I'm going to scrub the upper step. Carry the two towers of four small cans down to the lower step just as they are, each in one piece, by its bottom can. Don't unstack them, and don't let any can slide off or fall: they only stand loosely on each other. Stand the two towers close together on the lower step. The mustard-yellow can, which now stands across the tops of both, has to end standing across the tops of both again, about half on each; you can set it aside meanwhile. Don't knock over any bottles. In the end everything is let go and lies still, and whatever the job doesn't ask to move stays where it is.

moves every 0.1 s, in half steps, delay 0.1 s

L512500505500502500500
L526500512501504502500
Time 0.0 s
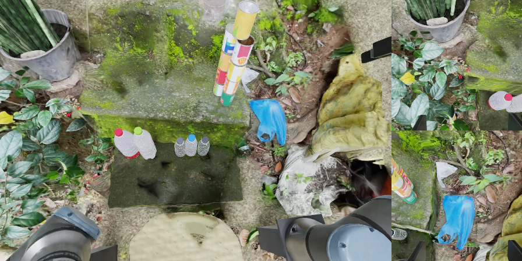C564 R603571331494589546599499513088 L384568305496587549599499510087

L562498529501512502500
L596498545501518502500
L634496562503526500500
L663496574503532500500
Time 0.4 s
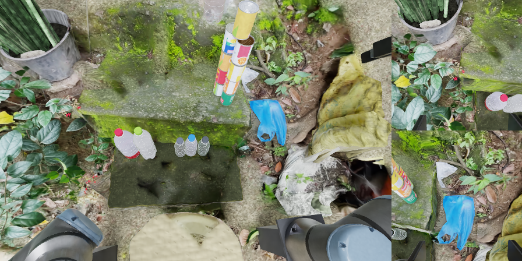C564 R603571331494589546599499513088 L390568308498587549600499506087

L682494581503536500500
L693494588504540502500
L700492590506540500500
L703494590506540500500
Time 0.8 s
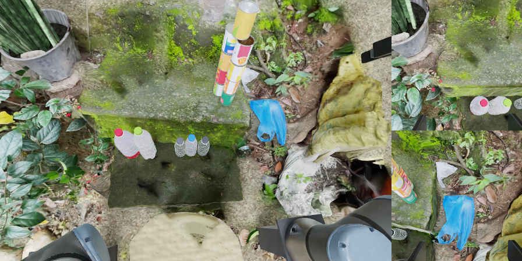C564 R603571331494589546599499513088 L410568318505587550600500492087

L706492590504540499500
L706492590504540499500
L706492590504542499500
L706494590504542499500
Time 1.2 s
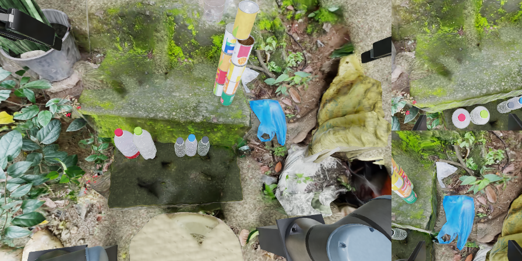C564 R603571331494589546599499513088 L434567329513586550597500475087

L706494590504542499500
L706494590504542499500
L706494590504540499500
L706494590504540499500
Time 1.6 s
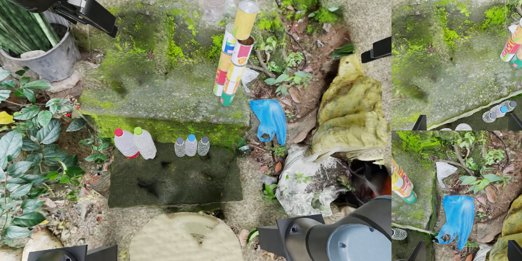C564 R603571331494589546599499513088 L458567340522585548591500458087

L707494589503540497500
L708494591503540497500
L708494591503542497500
L707494592505542496500
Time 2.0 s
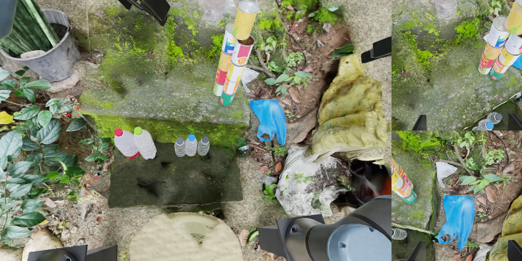C564 R603571331494589546599499513088 L483566351531584545583500444087

L706496590505542496500
L706496590505542496500
L695496584503538497500
L684498577503536497500
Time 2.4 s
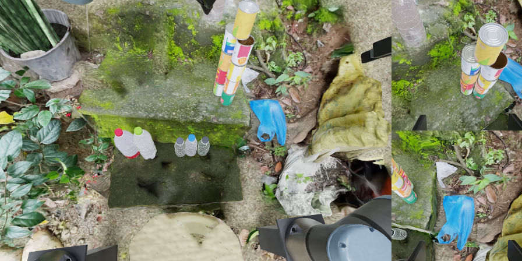C564 R603571331494589546599499513088 L507565362539583540572500430087

L648498563502530499500
L615498549502524499500
L577500532502516499500
L545500519500510500500
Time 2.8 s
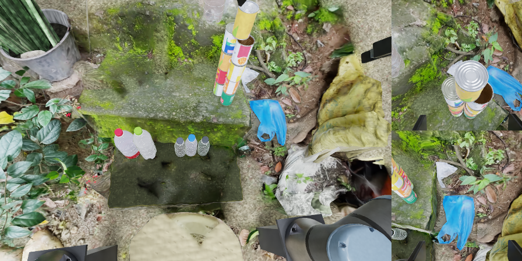C564 R603571331494589546599499513088 L526565370545582535562500422087

L525500511
L512500505
L507500502
hold
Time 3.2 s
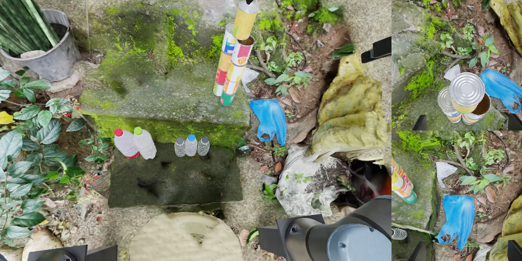C564 R603571331494589546599499513088 L530565372546582534560500420087

hold
hold
hold
hold
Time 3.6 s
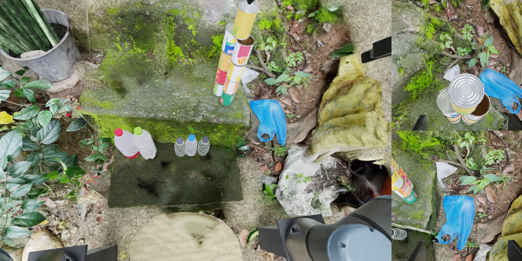C564 R603571331494589546599499513088 L530565372546582534559500420087

hold
L504510502
L510520505
L522546513500500500494
L535570520500498500494
L543586526500498500492
L548594532
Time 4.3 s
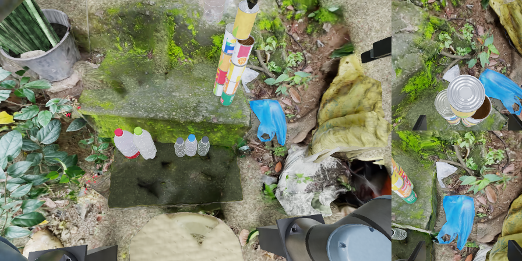C564 R603571331494589546599499513088 L533569373546582534559500420085

L546588532500500500495
L542580530
L534564524
L526548518
